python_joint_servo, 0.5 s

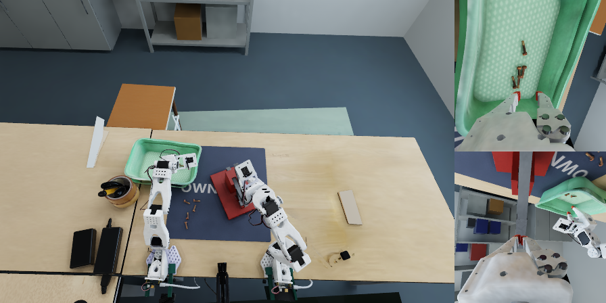R joints -38 -34 4 58 91, 202 -50 199, 73 44 -53, -53 85 -2, 0. L joints 0 25 -35 69 15, 320 187 92, 51 0 -86, 85 18 51, 20. Camera -103 -3 871, 52 -1 -85, 2 -100 2
right.servo_j([-0.655, -0.589, 0.067, 1.016, 1.580])
right.gripper.move(0.000)
left.servo_j([-0.008, 0.428, -0.605, 1.198, 0.268])
left.gripper.move(0.020)

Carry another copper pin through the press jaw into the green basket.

left.servo_j([0.021, 0.258, -0.438, 1.242, 0.165])
